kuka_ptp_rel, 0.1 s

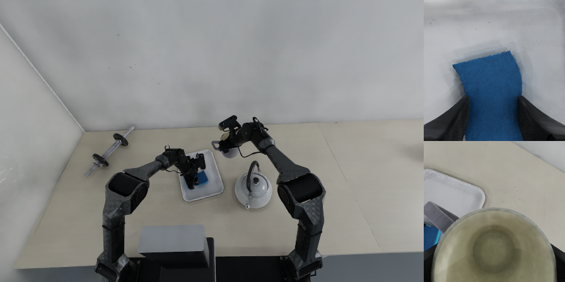R joints 19 111 -94 13 47 -21, 466 -102 182, 43 29 -86, 57 -82 0, 88. L joints -26 123 -83 -19 46 69, 377 62 28, 5 -29 -96, -99 -14 -1, 49. Camera -83 -31 887, 62 1 -78, -2 -100 -3

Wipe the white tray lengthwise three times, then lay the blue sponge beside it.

R: GRIP(45.9)
L: PTP_REL {A1 -0.81, A2 -1.03, A3 1.87, A4 -0.19, A5 -0.96, A6 -0.37}
L: GRIP(47.8)
